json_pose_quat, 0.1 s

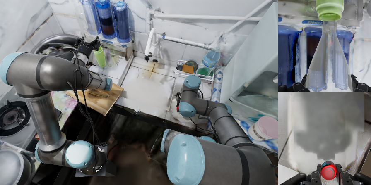R 284 -240 53, 0 0 -100, -100 -5 0, 31. L 668 294 312, 98 -20 0, 20 98 0, 78. Camera -136 36 986, 51 -3 -86, -4 -100 1
{"right": {"position": [0.284, -0.240, 0.053], "rotation": [0.000, 0.725, -0.689, 0.002], "gripper": 0.031}, "left": {"position": [0.668, 0.294, 0.312], "rotation": [0.704, 0.071, 0.702, -0.074], "gripper": 0.078}}

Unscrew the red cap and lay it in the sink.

{"right": {"position": [0.284, -0.240, 0.052], "rotation": [0.001, 0.725, -0.688, 0.001], "gripper": 0.000}, "left": {"position": [0.678, 0.292, 0.310], "rotation": [0.704, 0.072, 0.703, -0.074], "gripper": 0.038}}
